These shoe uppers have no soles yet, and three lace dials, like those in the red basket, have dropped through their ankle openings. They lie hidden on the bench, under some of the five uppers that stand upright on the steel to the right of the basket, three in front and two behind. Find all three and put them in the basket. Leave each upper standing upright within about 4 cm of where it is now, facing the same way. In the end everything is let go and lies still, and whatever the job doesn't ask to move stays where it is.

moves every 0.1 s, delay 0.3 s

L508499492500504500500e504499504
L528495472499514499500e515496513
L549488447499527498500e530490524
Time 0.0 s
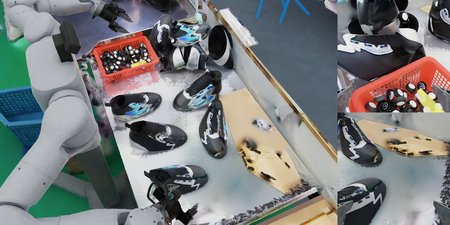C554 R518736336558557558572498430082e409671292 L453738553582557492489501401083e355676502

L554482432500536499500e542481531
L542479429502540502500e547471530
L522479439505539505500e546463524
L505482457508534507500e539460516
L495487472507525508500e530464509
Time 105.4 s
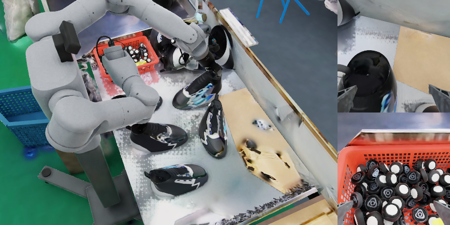C554 R435754521484565575596493527082e478699403 L553740479547586517555487417078e454655493

hold
hold
hold
hold
hold
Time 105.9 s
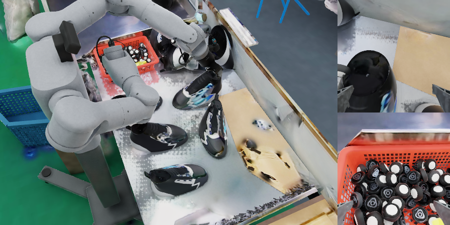C554 R435754521484565575596493527082e478699403 L553740479547587517555487417082e453656494

hold
hold
hold
hold
hold
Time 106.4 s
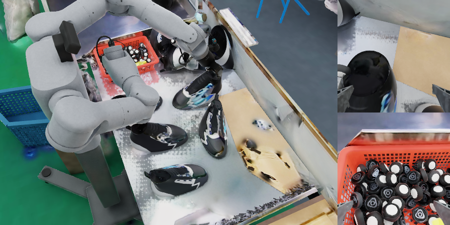C554 R435754521484565575596493527082e478699403 L553740479547587517555487417082e453656494

hold
hold
hold
hold
hold
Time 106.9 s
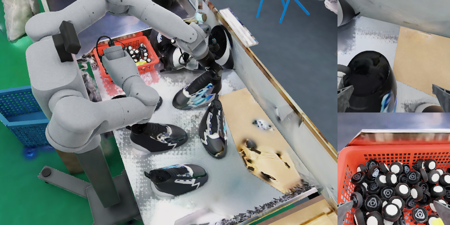C554 R435754521484565575596493527082e478699403 L553740479547587517555487417082e453656494

done
